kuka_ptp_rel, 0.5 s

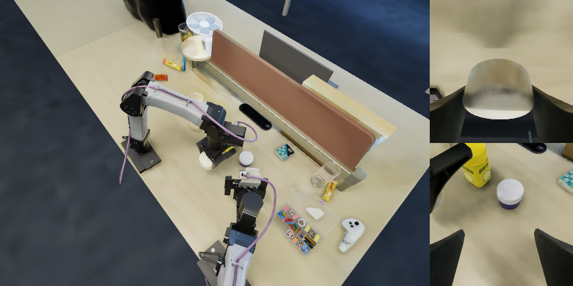R joints 34 48 14 19 -13 -4, 229 -109 135, 64 72 -26, 75 -67 0, 87. L joints -52 106 87 -70 -2 -52, 184 42 108, 4 2 -100, 0 -100 -2, 73. Camera -23 -273 877, 30 41 -86, 79 -61 -1

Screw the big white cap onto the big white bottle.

R: PTP_REL {A1 12.48, A2 16.02, A3 6.71, A4 10.12, A5 11.29, A6 3.00}
R: GRIP(87.0)
L: PTP_REL {A1 5.49, A2 -5.62, A3 1.09, A4 -4.84, A5 -0.83, A6 -7.48}
L: GRIP(31.4)
